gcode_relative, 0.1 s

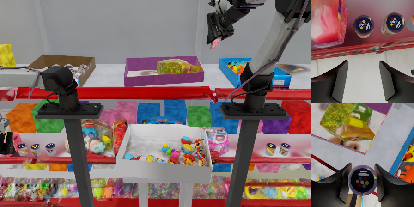R 316 -224 573, 72 41 -56, 50 -87 0, 45. L 179 722 87, 79 -10 -61, -13 -99 -1, 60. Camera -697 13 763, 90 1 -44, 1 -100 0

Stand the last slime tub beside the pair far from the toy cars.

T1 G91 G1 X-7.9 Y-12.3 Z-0.1 A0.0 B0.0 C-0.3 S33.8
T2 G91 G1 X-0.5 Y0.6 Z0.2 A0.0 B0.0 C0.0 S60.3
